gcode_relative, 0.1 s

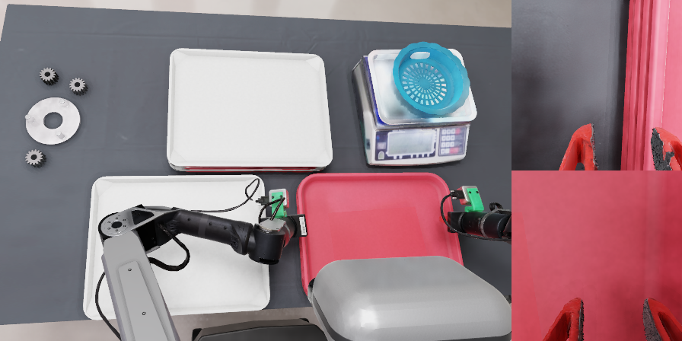R 287 -438 88, 27 1 -96, -2 -100 -2, 24. L 306 -8 80, 30 -42 -86, -1 -90 44, 24. Camera 183 206 1010, 27 -14 -95, -7 -99 13

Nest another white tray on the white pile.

T1 G91 G1 X4.0 Y4.8 Z1.8 A0.1 B0.1 C0.2 S24.8
T2 G91 G1 X4.8 Y3.6 Z1.0 A0.2 B-0.1 C-0.1 S25.2
